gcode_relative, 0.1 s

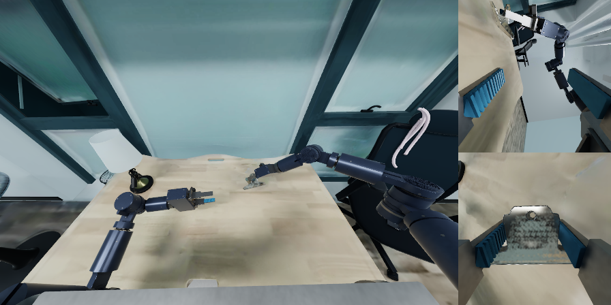R 587 -134 116, 24 59 -77, 44 -77 -46, 53. L 442 83 178, 10 -100 2, -17 1 98, 72. Base. Camera 147 0 695, 75 0 -66, -2 -100 -2

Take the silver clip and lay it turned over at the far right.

T1 G91 G1 X16.2 Y-10.0 Z-9.1 A-5.5 B-1.9 C-0.3 S13.0
T2 G91 G1 X0.0 Y0.0 Z0.0 A0.0 B0.0 C0.0 S71.0
